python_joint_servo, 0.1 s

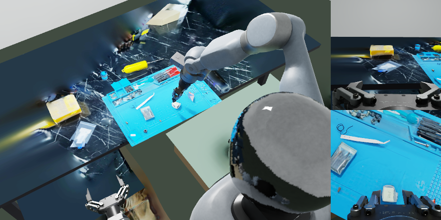R joints 54 68 -134 77 136 -26 -5, 612 -247 52, 26 10 -96, 37 -93 0, 39. L joints 98 -82 -35 -129 -9 15 6, 418 207 113, 95 -14 -28, -14 -99 2, 103. Camera -57 269 1128, 48 -33 -81, -56 -83 0
right.servo_j([0.946, 1.195, -2.331, 1.336, 2.373, -0.446, -0.092])
right.gripper.move(0.039)
left.servo_j([1.716, -1.429, -0.602, -2.246, -0.163, 0.268, 0.105])
left.gripper.move(0.103)

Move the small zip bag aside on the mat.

right.servo_j([0.944, 1.204, -2.317, 1.344, 2.427, -0.444, -0.047])
right.gripper.move(0.040)
